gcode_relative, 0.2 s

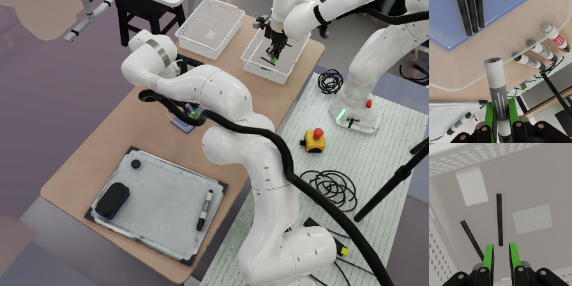R 363 -396 47, 0 1 -100, -19 -98 -1, 22. L 476 78 109, -68 9 -73, -43 -85 29, 19. Camera 50 710 1151, 26 -46 -85, -87 -49 0

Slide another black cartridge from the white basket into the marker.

T1 G91 G1 X0.6 Y0.3 Z-14.3 A0.0 B0.0 C0.0 S22.2
T2 G91 G1 X0.0 Y0.0 Z0.0 A0.0 B0.0 C0.0 S0.0
